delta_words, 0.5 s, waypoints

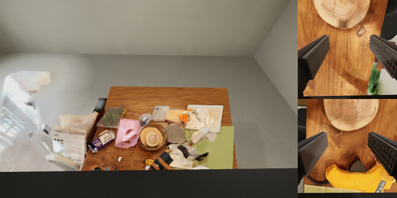R -34 1034 158, -20 98 0, -1 -1 100, 58. L -188 1038 153, 19 98 0, 1 0 -100, 60. Base. Camera 1116, 0 78 62, 100 0 0

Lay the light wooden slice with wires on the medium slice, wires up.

R right 1 down 72 away 10 tipaway 0 open 1 L right 8 down 70 away 10 tipaway 0 open 1 B500500500
